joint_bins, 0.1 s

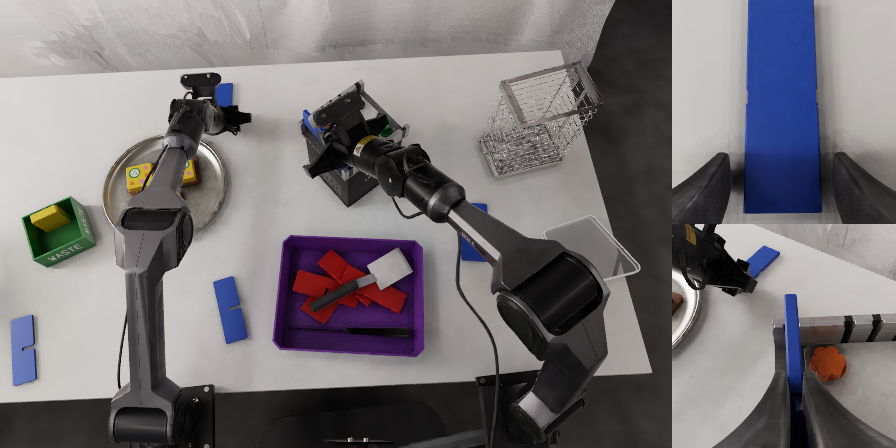R joints 35 109 -82 18 13 -19, 457 17 200, 66 49 -57, 60 -80 1, 8. L joints 1 151 -128 1 40 -6, 628 261 16, 53 0 -85, 1 -100 0, 56. Camera -2 0 906, 38 1 -93, -4 -100 -2

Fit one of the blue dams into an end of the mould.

128 130 126 124 130 131 0 128 127 129 128 128 128 146
